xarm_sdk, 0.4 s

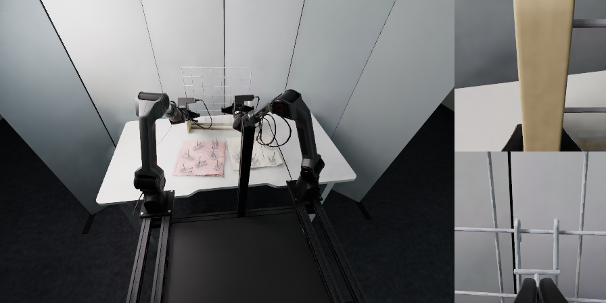R 462 -73 205, 100 -4 -8, -4 -100 1, 2. L 526 197 110, 86 -12 -49, -13 -99 1, 11. Camera -487 81 780, 71 -8 -70, -11 -99 0
right.set_servo_cartesian([462.3, -72.9, 204.7, 175.7, -85.3, 2.0])
right.set_gripper_position(18)
left.set_servo_cartesian([526.0, 197.0, 110.3, 178.4, -60.4, -6.0])
left.set_gripper_position(94)

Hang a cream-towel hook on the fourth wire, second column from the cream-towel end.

right.set_servo_cartesian([461.4, -73.9, 203.2, 177.5, -84.7, 0.3])
right.set_gripper_position(254)
left.set_servo_cartesian([525.9, 196.5, 110.3, 178.4, -60.4, -6.2])
left.set_gripper_position(0)
